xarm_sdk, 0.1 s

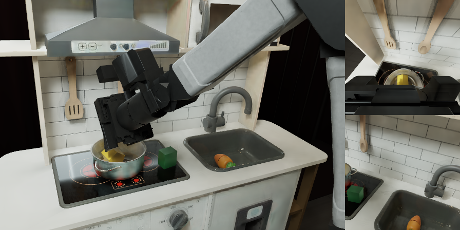R 438 194 65, 80 18 -58, 21 -98 -1, 50. Camera -115 347 387, 82 -42 -39, -43 -90 6
arm.set_servo_cartesian([438.0, 193.6, 65.1, -179.1, -54.5, 11.4])
arm.set_gripper_position(574)

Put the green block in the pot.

arm.set_servo_cartesian([396.4, 164.3, 89.6, -179.9, -52.8, 13.7])
arm.set_gripper_position(657)
